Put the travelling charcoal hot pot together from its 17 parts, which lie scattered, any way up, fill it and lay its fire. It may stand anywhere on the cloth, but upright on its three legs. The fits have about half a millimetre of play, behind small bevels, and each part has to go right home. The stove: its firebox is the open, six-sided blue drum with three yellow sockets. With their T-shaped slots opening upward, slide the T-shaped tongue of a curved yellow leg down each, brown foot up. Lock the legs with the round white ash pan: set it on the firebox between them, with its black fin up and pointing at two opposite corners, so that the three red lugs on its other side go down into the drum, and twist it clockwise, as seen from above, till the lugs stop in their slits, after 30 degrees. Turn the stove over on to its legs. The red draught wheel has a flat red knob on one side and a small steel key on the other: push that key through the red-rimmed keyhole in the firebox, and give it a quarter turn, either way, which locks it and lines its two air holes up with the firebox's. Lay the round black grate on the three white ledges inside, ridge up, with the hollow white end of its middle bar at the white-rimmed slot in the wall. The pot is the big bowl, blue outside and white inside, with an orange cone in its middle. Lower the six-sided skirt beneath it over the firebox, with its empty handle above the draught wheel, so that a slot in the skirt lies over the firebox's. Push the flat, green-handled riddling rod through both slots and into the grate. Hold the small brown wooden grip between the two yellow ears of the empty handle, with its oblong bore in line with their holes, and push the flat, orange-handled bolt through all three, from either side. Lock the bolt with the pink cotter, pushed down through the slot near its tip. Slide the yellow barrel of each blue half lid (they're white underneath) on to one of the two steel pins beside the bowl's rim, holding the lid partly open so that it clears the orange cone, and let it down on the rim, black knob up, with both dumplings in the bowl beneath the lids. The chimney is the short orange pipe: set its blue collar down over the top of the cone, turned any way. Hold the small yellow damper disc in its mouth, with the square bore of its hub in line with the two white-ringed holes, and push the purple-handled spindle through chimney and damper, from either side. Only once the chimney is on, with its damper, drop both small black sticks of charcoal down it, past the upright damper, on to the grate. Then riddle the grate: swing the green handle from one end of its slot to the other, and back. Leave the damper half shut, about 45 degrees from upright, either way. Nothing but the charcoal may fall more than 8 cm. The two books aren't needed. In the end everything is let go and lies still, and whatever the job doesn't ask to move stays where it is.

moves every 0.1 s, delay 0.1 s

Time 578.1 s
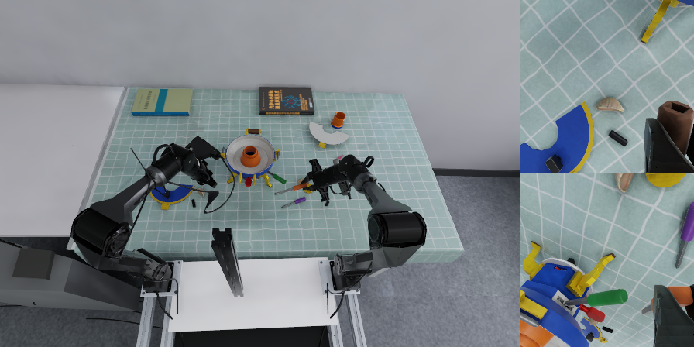C559 R540712367450584519525536410016 L455704369512595528576509436019

R486495492482513514490
R486494492482513514490
R486493493482513514490
R486492494482513514490
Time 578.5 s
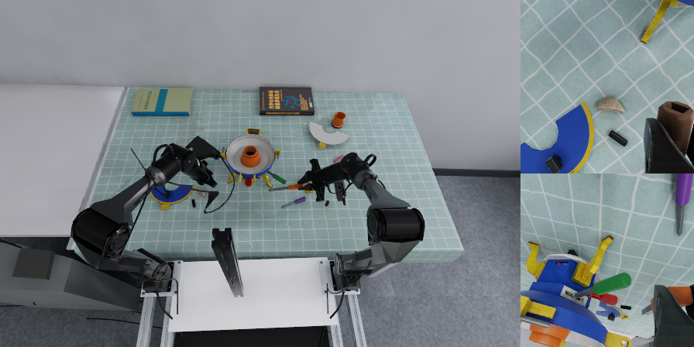C559 R536710365440579513508522403016 L455704369512595528576509436019

R486491494482512513490
R485492495486509511490
R485494496489506508490
R487497496492504505490
